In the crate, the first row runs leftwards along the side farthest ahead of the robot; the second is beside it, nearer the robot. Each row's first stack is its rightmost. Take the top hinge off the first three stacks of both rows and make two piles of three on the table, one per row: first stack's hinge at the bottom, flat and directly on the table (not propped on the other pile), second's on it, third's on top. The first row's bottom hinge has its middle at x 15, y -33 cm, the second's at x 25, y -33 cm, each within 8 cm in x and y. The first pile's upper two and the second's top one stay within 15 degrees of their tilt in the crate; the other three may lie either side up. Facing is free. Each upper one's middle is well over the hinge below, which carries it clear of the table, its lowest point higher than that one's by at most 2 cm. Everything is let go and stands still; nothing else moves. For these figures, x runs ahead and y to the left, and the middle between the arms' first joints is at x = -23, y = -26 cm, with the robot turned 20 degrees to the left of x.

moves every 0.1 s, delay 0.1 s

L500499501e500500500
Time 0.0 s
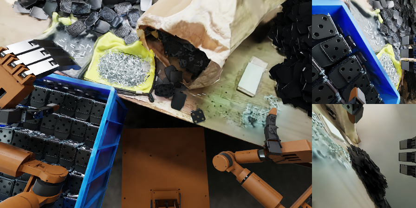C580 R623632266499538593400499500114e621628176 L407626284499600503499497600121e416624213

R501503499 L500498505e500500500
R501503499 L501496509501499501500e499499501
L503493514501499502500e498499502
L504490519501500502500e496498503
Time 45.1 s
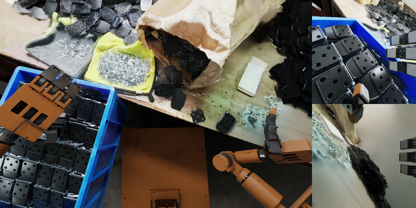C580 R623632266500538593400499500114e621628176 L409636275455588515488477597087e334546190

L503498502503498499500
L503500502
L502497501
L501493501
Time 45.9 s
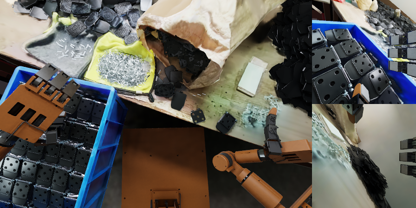C580 R623632266500538593400499500114e621628176 L409633275455588517486474596086e334546190

L499501497
hold
hold
hold
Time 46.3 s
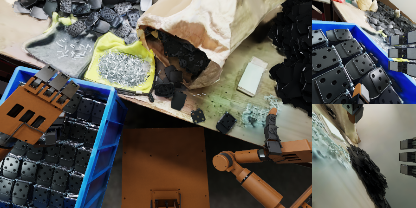C580 R623632266500538593400499500114e621628176 L409633275455588517486474595086e334546189

L500502500
L500505500499500500500
L500506501496500501500
L500506501494500501500
L500505501493500501495
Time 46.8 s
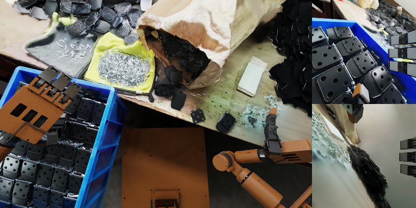C580 R623632266500538593400499500114e621628176 L409636274455588513486478597086e334546190

L499505501493500502495
L499503500496500502500
hold
hold
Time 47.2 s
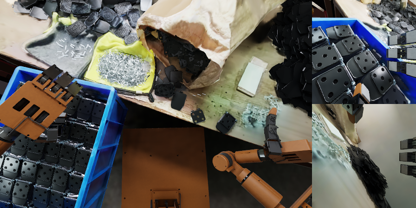C580 R623632266500538593400499500114e621628176 L409637275453588508487484598080e334545189

hold
L500500500500500500488
L500500500500500500488
hold
hold
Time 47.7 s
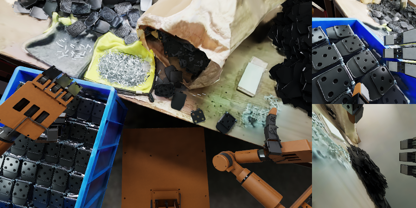C580 R623632266500538593400499500114e621628176 L409637274453588508487484598067e334545189

hold
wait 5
L500498500
L500495501
L500491500
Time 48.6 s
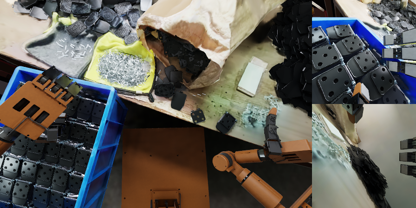C580 R623632266500538593400499500114e621628176 L409637274453588507487485598068e334544188

L500487500
L499477501503497496500
L499468501507493492500
L499467500507492492500
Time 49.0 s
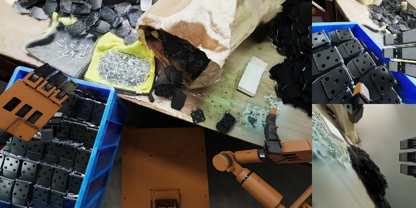C580 R623632266500538593400499500114e621628176 L409627275458590510481480596068e333542185

L500471499506493492500
L500484500503496495500
L500496500
hold
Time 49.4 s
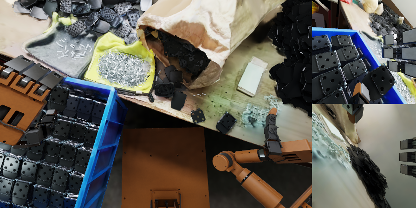C580 R623632266500538593400499500114e621628176 L409619275463592512474477594068e333540182

hold
hold
L514500499500504501500
L528501499499507501500
L543502498498510501500
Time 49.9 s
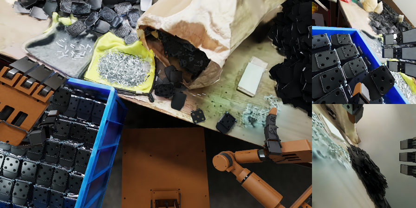C580 R623632266500538593400499500114e621628176 L414621274463592513479478595068e334542186

L551501498498511501500
L560501498497513501500
L565501498497514501500
L567502497497515501500
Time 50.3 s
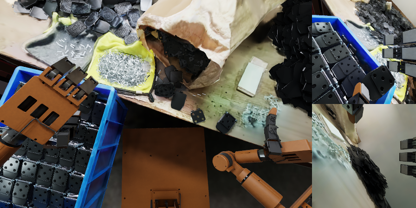C580 R623632266500538593400499500114e621628176 L438621275463592517497481598068e337551201

L567502496496515501500
L567504494496513502500
L567505493496512502500
L568508489495510501500
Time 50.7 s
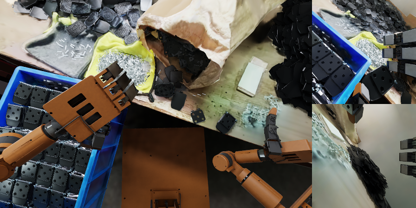C580 R623632266500538593400499500114e621628176 L466622273464591520517485597068e348562223

L567509488496508501500
L566511486496506501500
L565512485496504501500
L564514483496502502500e568526533
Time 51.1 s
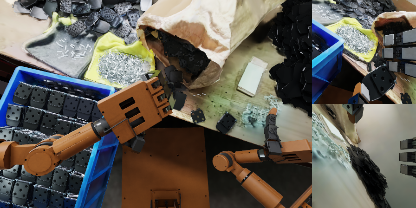C580 R623632266500538593400499500114e621628176 L493627269464591519526490596068e370572243

L564516481496501502500e570528524
L564517478495501502500
L563516480497501502500
L563516481497500502500
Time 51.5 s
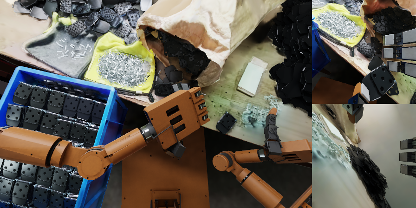C580 R623632266500538593400499500114e621628176 L516632264461591516527495596068e396580252

L563515481497500502500
L563513482498500502500
L564512483498499501500
L562510486e559522472
